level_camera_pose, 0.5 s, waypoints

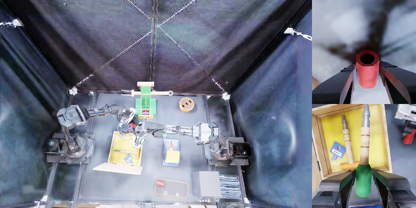R -59 1077 256, -21 97 -8, 25 13 96, 28. L -107 1212 401, 19 98 -11, 49 1 87, 23. Camera 1229, 5 91 42, 100 -5 0
R485769314479597492525513596028 L473803350519598489549501587023

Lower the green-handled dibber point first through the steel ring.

R514742322452583473571555543000 L465784350517598500560489579000
